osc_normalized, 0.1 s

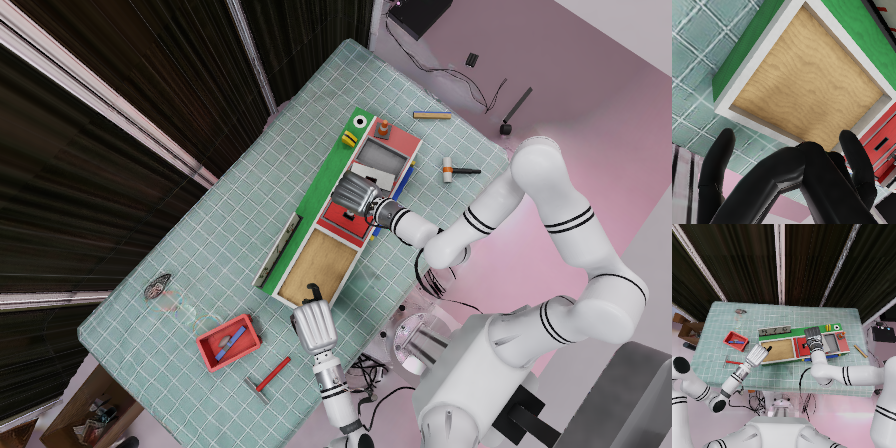R 450 -147 174, -3 18 -98, 99 16 -1, 35, tips -23 90 124, -43 117 151, -31 77 82, -45 76 74, -65 69 67. L 366 108 166, 13 -35 -93, 73 -60 33, 85, tips 26 78 135, 43 150 147, 39 79 96, 49 70 65, 58 73 48. Camera 351 26 1123, 10 -11 -99, -77 -63 -1

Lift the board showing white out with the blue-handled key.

[0.002, 0.009, -0.014, 0.000, 0.000, 0.000, 1.00, 0.000, 0.000, 0.000, 0.000, 0.000, 0.000, 0.000, 0.000, 0.000, 0.000, 0.000, 0.000, 0.000, 0.000, 0.000, 0.000, 0.000, 0.000, 0.000, 0.000, 0.000, -0.78, 0.000, 0.000, 0.000, 0.000, 0.000, 0.000, 0.000, 0.000, 0.000, 0.000, 0.000, 0.000, 0.000, 0.000, 0.000]
